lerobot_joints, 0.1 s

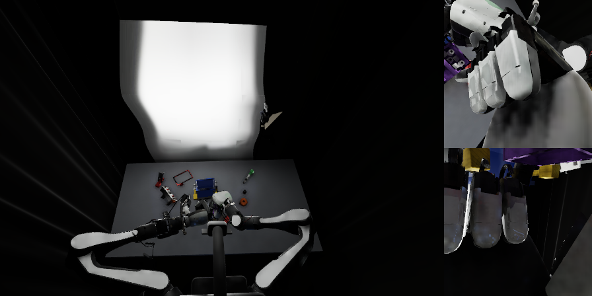R joints -39 -71 45 -114 -47 75, 384 0 91, -7 66 -74, -99 -13 -1, 56, tips 29 116 76, 32 35 83, 25 75 10, 40 75 -2, 55 74 -17. L joints 38 -42 30 40 -28 121, 373 66 221, 61 -8 -79, -11 -99 2, 90, tips 27 -134 72, 31 -16 78, 16 -73 11, 30 -72 -4, 44 -72 -18. Camera -43 -9 1192, 62 -3 -79, -2 -100 3
{"right_j1.pos": -39.0, "right_j2.pos": -71.2, "right_j3.pos": 45.2, "right_j4.pos": -114.2, "right_j5.pos": -47.3, "right_j6.pos": 74.9, "right_grip.pos": 59, "right_thumb_x.pos": 29.1, "right_thumb_y.pos": 115.6, "right_thumb_z.pos": 76.0, "right_index_x.pos": 32.1, "right_index_y.pos": 34.8, "right_index_z.pos": 83.0, "right_middle_x.pos": 24.9, "right_middle_y.pos": 74.9, "right_middle_z.pos": 10.0, "right_ring_x.pos": 40.0, "right_ring_y.pos": 74.7, "right_ring_z.pos": -1.8, "right_little_x.pos": 55.1, "right_little_y.pos": 74.2, "right_little_z.pos": -17.3, "left_j1.pos": 37.7, "left_j2.pos": -41.8, "left_j3.pos": 30.4, "left_j4.pos": 39.8, "left_j5.pos": -28.2, "left_j6.pos": 120.6, "left_grip.pos": 95, "left_thumb_x.pos": 27.2, "left_thumb_y.pos": -133.6, "left_thumb_z.pos": 72.2, "left_index_x.pos": 30.5, "left_index_y.pos": -16.2, "left_index_z.pos": 77.8, "left_middle_x.pos": 16.3, "left_middle_y.pos": -72.8, "left_middle_z.pos": 11.0, "left_ring_x.pos": 30.4, "left_ring_y.pos": -72.4, "left_ring_z.pos": -3.6, "left_little_x.pos": 43.8, "left_little_y.pos": -71.8, "left_little_z.pos": -17.8}

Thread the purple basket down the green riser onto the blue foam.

{"right_j1.pos": -39.6, "right_j2.pos": -71.3, "right_j3.pos": 45.1, "right_j4.pos": -114.6, "right_j5.pos": -47.7, "right_j6.pos": 75.2, "right_grip.pos": 13, "right_thumb_x.pos": 29.2, "right_thumb_y.pos": 115.8, "right_thumb_z.pos": 76.0, "right_index_x.pos": 32.1, "right_index_y.pos": 34.6, "right_index_z.pos": 83.1, "right_middle_x.pos": 24.9, "right_middle_y.pos": 74.9, "right_middle_z.pos": 10.0, "right_ring_x.pos": 40.0, "right_ring_y.pos": 74.7, "right_ring_z.pos": -1.8, "right_little_x.pos": 55.1, "right_little_y.pos": 74.2, "right_little_z.pos": -17.4, "left_j1.pos": 37.7, "left_j2.pos": -41.8, "left_j3.pos": 30.4, "left_j4.pos": 39.8, "left_j5.pos": -28.2, "left_j6.pos": 120.6, "left_grip.pos": 100, "left_thumb_x.pos": 27.5, "left_thumb_y.pos": -132.8, "left_thumb_z.pos": 72.3, "left_index_x.pos": 30.5, "left_index_y.pos": -16.2, "left_index_z.pos": 77.8, "left_middle_x.pos": 16.3, "left_middle_y.pos": -72.8, "left_middle_z.pos": 11.0, "left_ring_x.pos": 30.4, "left_ring_y.pos": -72.4, "left_ring_z.pos": -3.6, "left_little_x.pos": 43.8, "left_little_y.pos": -71.8, "left_little_z.pos": -17.8}
